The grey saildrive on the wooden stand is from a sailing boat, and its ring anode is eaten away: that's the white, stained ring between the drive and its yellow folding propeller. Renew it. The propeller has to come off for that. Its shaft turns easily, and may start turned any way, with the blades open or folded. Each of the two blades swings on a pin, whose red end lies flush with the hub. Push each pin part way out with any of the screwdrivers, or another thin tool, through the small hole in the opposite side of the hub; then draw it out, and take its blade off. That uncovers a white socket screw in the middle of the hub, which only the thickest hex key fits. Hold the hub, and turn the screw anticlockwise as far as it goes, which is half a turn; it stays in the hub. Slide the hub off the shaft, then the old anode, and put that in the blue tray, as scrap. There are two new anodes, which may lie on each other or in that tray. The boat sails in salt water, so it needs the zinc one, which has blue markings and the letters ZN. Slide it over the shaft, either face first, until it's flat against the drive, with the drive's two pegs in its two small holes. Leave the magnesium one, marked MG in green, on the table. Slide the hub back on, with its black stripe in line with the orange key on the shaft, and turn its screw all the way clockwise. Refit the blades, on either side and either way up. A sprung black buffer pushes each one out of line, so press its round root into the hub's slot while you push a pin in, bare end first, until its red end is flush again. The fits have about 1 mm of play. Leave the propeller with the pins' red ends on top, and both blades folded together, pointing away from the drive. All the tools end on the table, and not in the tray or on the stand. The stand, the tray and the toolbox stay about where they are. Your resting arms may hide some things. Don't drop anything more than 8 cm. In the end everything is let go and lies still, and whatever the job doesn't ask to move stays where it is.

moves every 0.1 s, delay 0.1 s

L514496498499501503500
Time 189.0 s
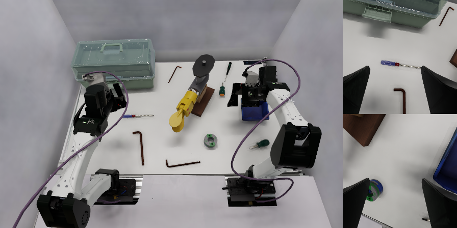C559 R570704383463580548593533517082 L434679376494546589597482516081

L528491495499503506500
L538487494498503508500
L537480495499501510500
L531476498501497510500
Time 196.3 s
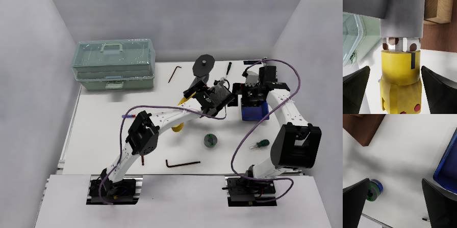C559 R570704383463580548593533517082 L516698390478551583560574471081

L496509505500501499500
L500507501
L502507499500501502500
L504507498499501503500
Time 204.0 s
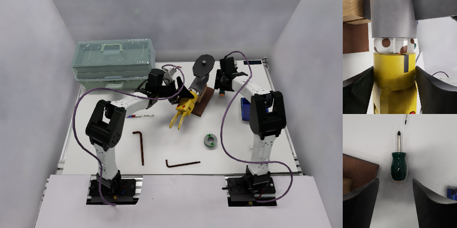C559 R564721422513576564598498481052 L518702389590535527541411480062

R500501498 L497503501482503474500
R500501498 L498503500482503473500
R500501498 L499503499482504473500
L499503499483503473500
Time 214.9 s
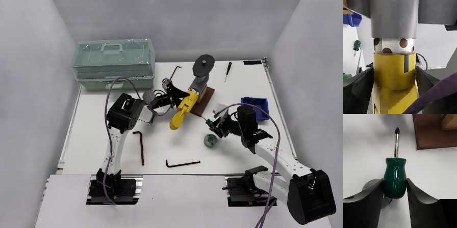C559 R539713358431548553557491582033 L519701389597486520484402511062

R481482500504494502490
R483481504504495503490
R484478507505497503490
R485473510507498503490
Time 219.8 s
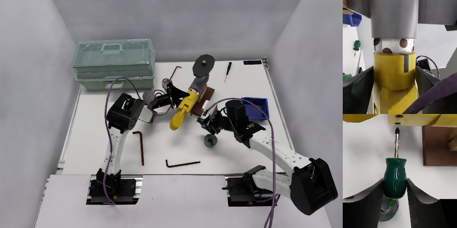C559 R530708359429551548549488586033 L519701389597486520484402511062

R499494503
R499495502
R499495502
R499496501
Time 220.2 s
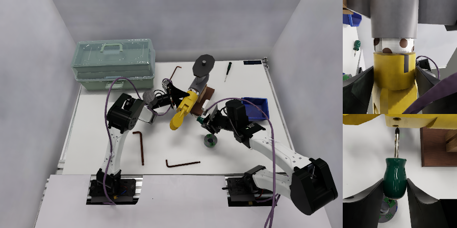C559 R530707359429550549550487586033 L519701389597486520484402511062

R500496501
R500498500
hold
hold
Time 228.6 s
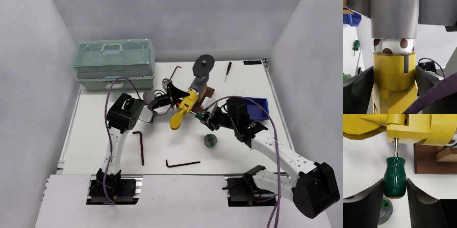C559 R528700360428546552549481585034 L519701389597486520484402512062

R511536491490504492490
R508543492490503492490
R507549493490503492490
R507555492490504492490
R511555489489505491490
R515553486487506490490
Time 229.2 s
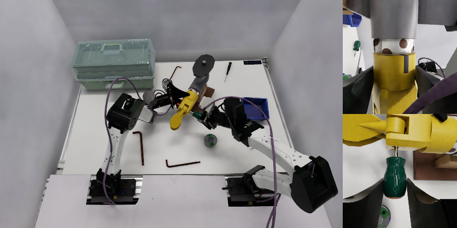C559 R525701363426542552547479586033 L519701389597486520484402511062

R518550485486506490490
R518547486486507490490
R517544488487507491490
R514543490487507491490
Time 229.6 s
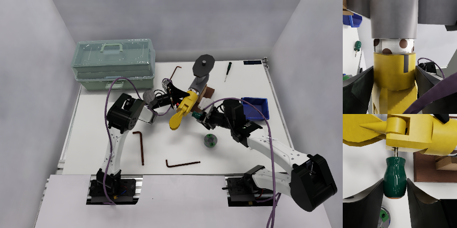C559 R524702363425541552547478585033 L519701389597486520484402510062

R512542491487507491490
R510541492487507491490
R509540493488507491490
R510541492487506489490
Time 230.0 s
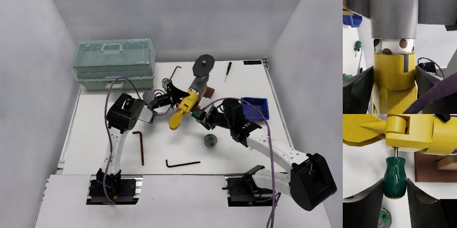C559 R524702363425542552548480585033 L519701389597486520484402510062

R512543490487505489490
R512541489488505489490
R512539489489505489490
R512539490488505489490
R512541490488505489490
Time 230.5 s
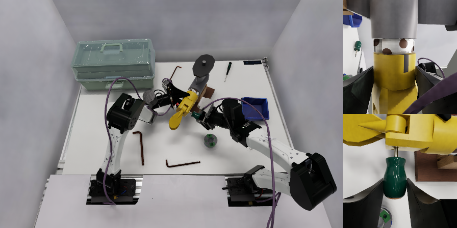C559 R524703363426542552549480585033 L519701389597486520484402510062

R512541489488505489490
R512539489488504489490
R512540489488504489490
R512540489488504489490
R512540489488504489490
R512540489488504489490
R512540489488504489490
R514545489490504493490
R516550489492504497490
R517554488493504499490
R516554488491504498490
R516554486490504497490
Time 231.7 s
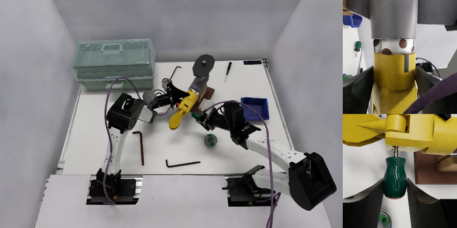C559 R524704363423535553549479585033 L519701389597486520484402510062

R517555485489503496490
R518556485489503496490
R518558484488504496490
R519560484488504496490
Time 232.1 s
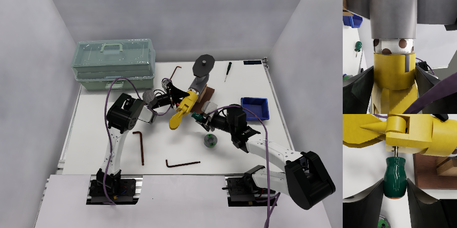C559 R524704363420526553549478585033 L519701389597486520484402509062

R519560483486505494490
R519559483485505492490
R519559483483506490490
R519560483481506489490
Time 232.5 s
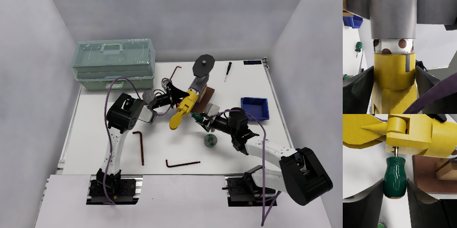C559 R524705363418520553549477584033 L519701389597486520484402508062

R519561483480506488490
R519561483480506488490
R519561483480506488490
R519561483480506488490
R519561483480506488490
R519561483480506488490
R519561483480506488490
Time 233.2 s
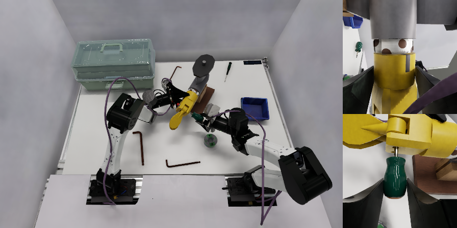C559 R524705363417520553549478584033 L519701389597486520484402508062

R519561483480506487490
R519561483480506487490
R519561483480507487490
R519561483480507487490
R519562484483506491490
R519564486486505495490
R518565486488504499490
R516563486490503501490
R516560485487504498490 L501500498
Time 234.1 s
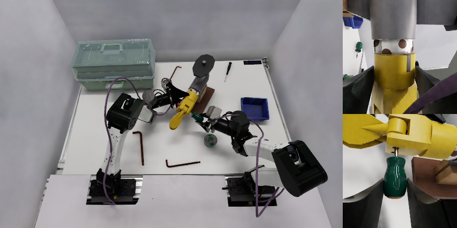C559 R524706364415511552548475584033 L518701390597486521484402509062

R516556483483505495490 L501499497
R516556482479506492490 L502499496
R517558482477507491490 L502499496
R517558483477507491490 L502499496
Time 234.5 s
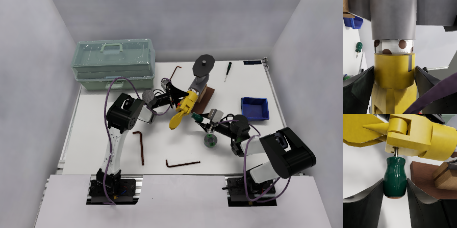C559 R524707364414504551548472583033 L518701390597486521484402509062

R517558483477507491490 L502499496
R516557483476507490490 L502499497
R515557483476506490490 L502499497
R514557483475505490490 L502499497
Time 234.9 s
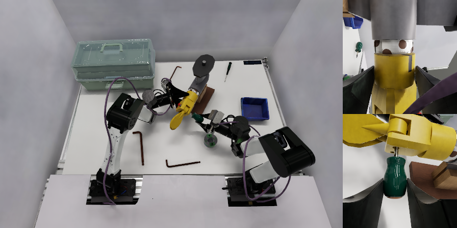C559 R524707364414502552549472582033 L518701390597486521484402509062

R515556483476506490490 L502499497
R514557483475505490490 L501499497
R514557483475505490490 L501499497
R514557483475505490490 L501499497
R514557483476505490490 L501499497
R516556483477504492490 L501499497
R518557483478503493490 L502499497
R518556483478503493490 L501499497
R518556484477504492490 L501499497
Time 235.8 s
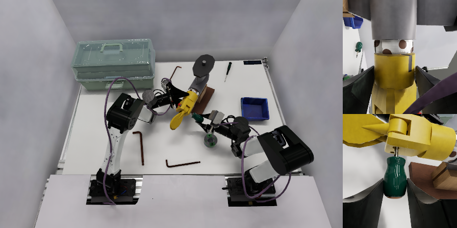C559 R525707364414500551549470582033 L518701390597486521484402509062

R516555484476504491490 L501499497
R516556484475505491490 L500499498
R516557484475505491490 L500499498
R516557484475505491490 L500499498
R516557484475505491490 L500499498
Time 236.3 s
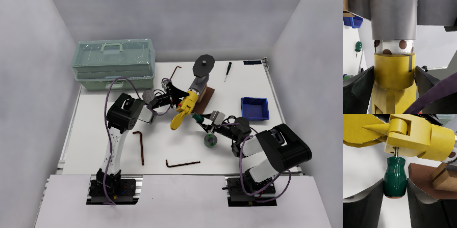C559 R525707364414500551549470582033 L519701390597486521484402510062

R516557484475505491490 L500499498
R515557484475505491490 L500499498
R515557484474505491490
R515557484474505491490
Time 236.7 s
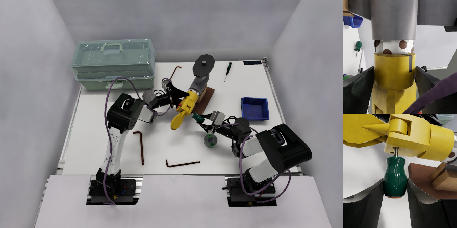C559 R525707364414499551549470582033 L519701389597486520484402510062

R515557484474504491490
R515557484474504491490
R515557484474504491490
R517555484473504491490
R518554483473502490490
R518553483473502490490
R517554484473503490490
R514552484475503491490
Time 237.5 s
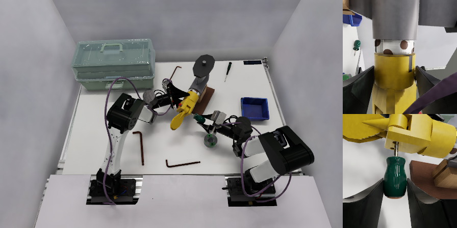C559 R527710363414505550548475584034 L519701389597487520484402514062

R511543485480503493490 L499499499504499499500
R509536486483503494490 L499499499504499499500
R508530489486502495490 L499499499505499499500
R507523493489502496490 L499499499505499499500
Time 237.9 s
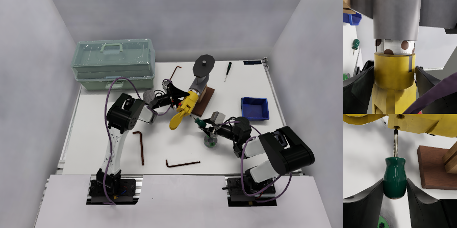C559 R528717360414514550547482586033 L519701389597487520484402515062

R505515496493502497490 L499499499505499499500
R504511497495502497490 L499499499505499499500
R502506498497501498490 L499499499505499499500
L499499499505499499500
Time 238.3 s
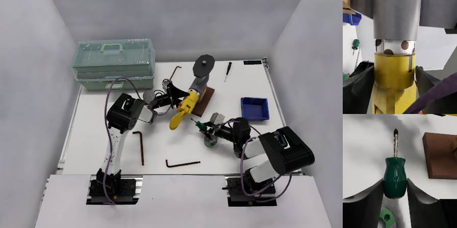C559 R530722359416520550549488586033 L519701389597487520484402515062

R500497501 L499499499505499499500
R499495502 L499499499505499499500
R499495502 L499499499505499499500
R499496502 L499499499505499499500
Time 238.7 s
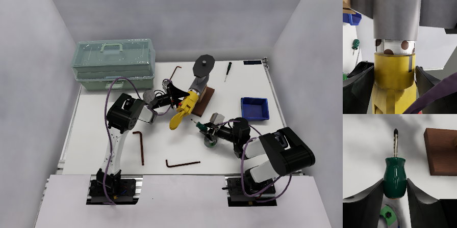C559 R530722359416521550549488586033 L519701389597487520484402515062

R499496502 L499499499505499499500
R499497502 L499499499505499499500
R499497501 L499499499505499499500
R499497501 L499499499505499499500
R499497501 L499499499505499499500
R499498501 L499499499505499499500
R499498501 L499499499505499499500
R499498501 L499499499505499499500
R499498501 L499499499505499499500
R499498501 L499499499505499499500
L499499499505499499500
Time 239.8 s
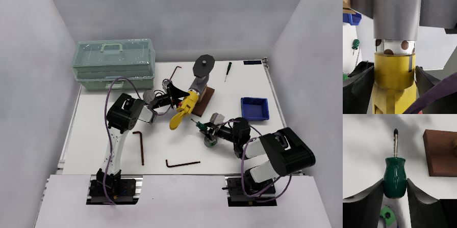C559 R530721359416520550549487586033 L519701389597487520484402515062

L499499499505499499500
L499499499505499499500
L499499499505499499500
L499499499505499499500
R497493500496501495490 L499499499505499499500
R494485501492501490490 L499499499505499499500
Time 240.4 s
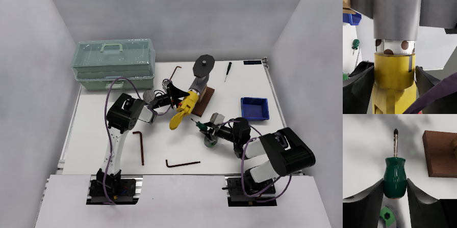C559 R530721359416521550549487586033 L519701389597487520484402515062

R493479502488503486490 L499499499505499499500
R495485499483504482490 L499499499505499499500
R503511494480505483490 L499499499506499499500
R503511495486503488490 L499499499506499499500
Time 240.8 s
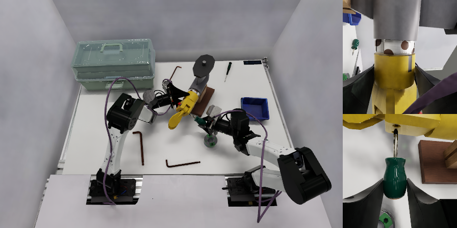C559 R527711361420533550549488586033 L519701389597487520484403516062

R503510496493502493490 L499499499506499499500
R503509496495501496490 L499499499506499499500
R502506496497501497490 L499499499506499499500
R501504497498501498490 L499499499506499499500
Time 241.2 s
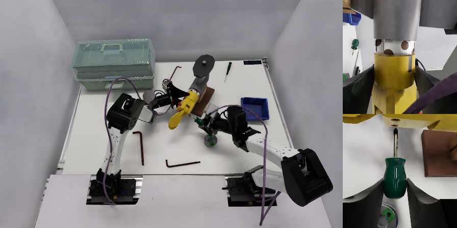C559 R527713361422539549549490586033 L519701389597487520484403516062

R501502498 L499499499506499499500
L499499499506499499500
L499499499506499499500
R500498501 L499499499505499499500
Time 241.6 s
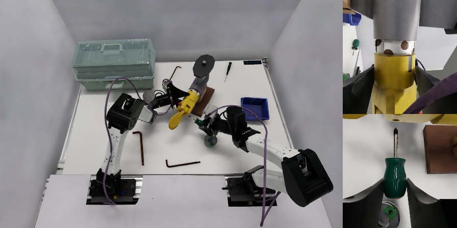C559 R528714360423541549550490586033 L519701389597487520484402514062

R499498501 L499498499504499499500
R499498501 L499498499504500499500
R499498501 L499498499503500499500
R499498501 L499498499
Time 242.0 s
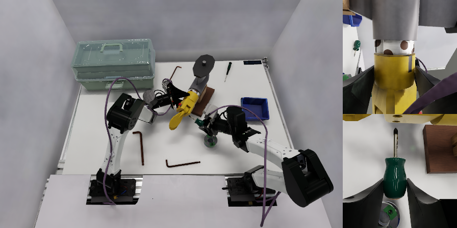C559 R528714360423541549550490586033 L519701389597487520484402512062

L499498499
L499498499
R498499501 L499498499
R496499501500500502490 L499498499
R496499501 L499498499
R498499502 L499497499
R499500502 L499498499
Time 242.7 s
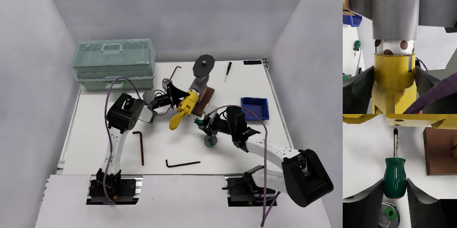C559 R527713360422540549549490586033 L519701389597486520484402512062

L499498499
R498501502 L499498499
R497501502 L499497499
R498501502 L499497499
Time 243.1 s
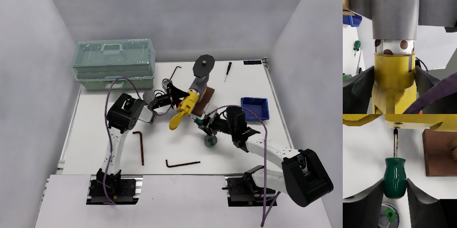C559 R527713360422539549549490586033 L519701389597486520484402512062

R498501501 L499498499
L499497499
L499497499
R498501501 L499497499
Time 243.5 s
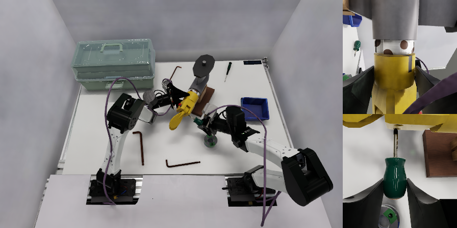C559 R526713361422539549550490586033 L519701389597486520484402512062

R498500502 L499497499
R498500502 L499497499
L499498499
L499498499
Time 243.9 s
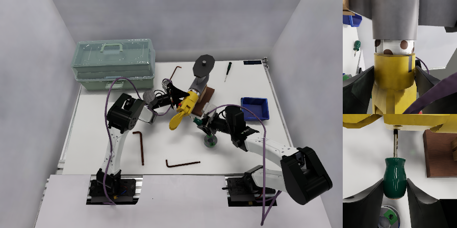C559 R526713361422540549550491586033 L519701389597486520484402512062

L499497499
R498499501 L499497499
R497499502 L499497499
R498499501 L499497499
R499499501 L499498499
L499497499
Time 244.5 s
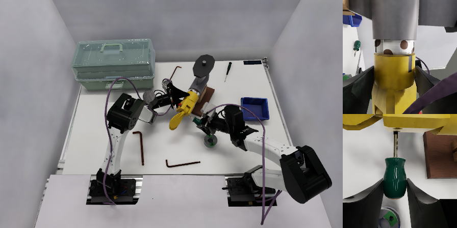C559 R525713361422540549550491586033 L519701389597486520484402512062

L499498499
R498497502 L499498499
R495496503 L499497499
R493495505 L499497499
R493494505 L499498499
R493493505501500501490 L500498499
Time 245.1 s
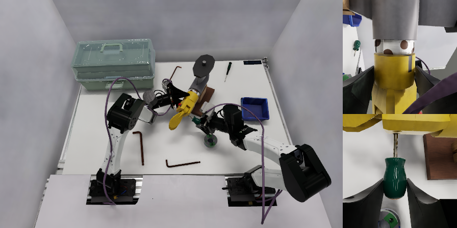C559 R524713362423540549550491586033 L519701389597486520484402512062

R492492505 L500497499
R491491506 L500497499
R490491506 L500497499
R490490506 L500498499
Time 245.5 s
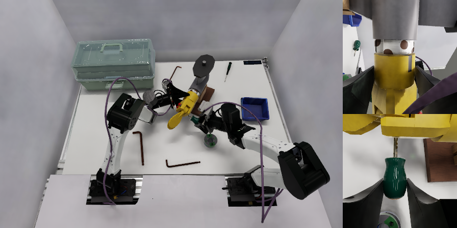C559 R522713363423541549550492586033 L519701389597486520484402512062

R493492504 L500497499
R495493503 L500497499
R496493502 L500498499
R496493502 L500498499
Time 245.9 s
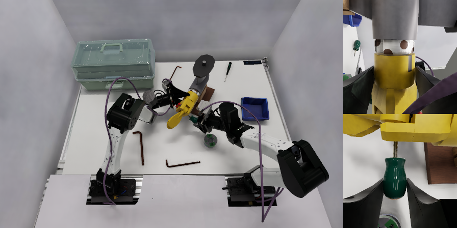C559 R521713363423541549551492586033 L519701389597486520484402512062

R496493502 L500498499
R496493502 L500498499
R496493502 L500498499
R496493502 L500498499
R496493502 L500498499
R497493502 L500497499
R497493502 L500498499
R497494502 L500498499
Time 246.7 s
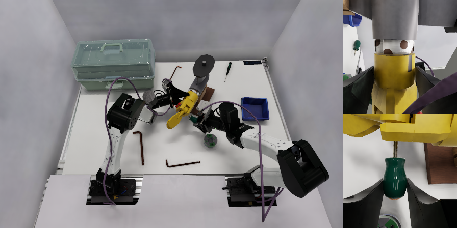C559 R521713363424541549551492586033 L519701389597486520484402512062

R497494502 L500498499
R497494502 L500498499
R497494502 L500498499
R498495502 L500498499
R499497501 L500497499
R499497501 L500497499
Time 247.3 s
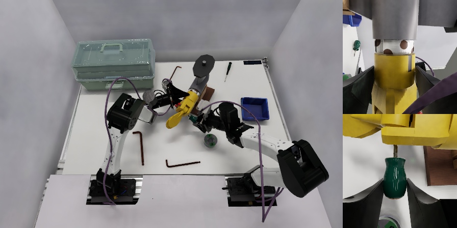C559 R521712364423540550551491586033 L519701389597486520484402512062

R499497501 L500498499
R499497501 L500498499
R499497501 L500498499
R499497501 L500498499
R499497501 L500497499
R500498500 L500497499
R500498500 L500498499
R500498500 L500498499
L500498499
L500497499
L500498499
R503500497501498500490 L500498499
R506502494502497500490 L500497499
R510507491502497500490 L500498499
R515512488 L500498499
R520518484 L500497499
R525525481499500497490 L500498499
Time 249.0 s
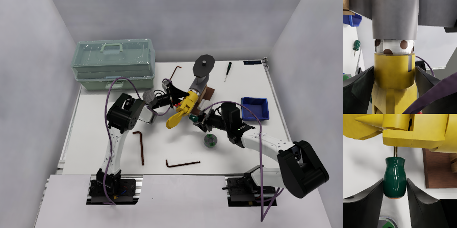C559 R522709364420534549548489587034 L519701389597486520484402512062

R523530481495501496490 L500497499
R524536480493502494490 L499498499
R524540479491503493490 L499498499
R526543478490503493490 L499497499
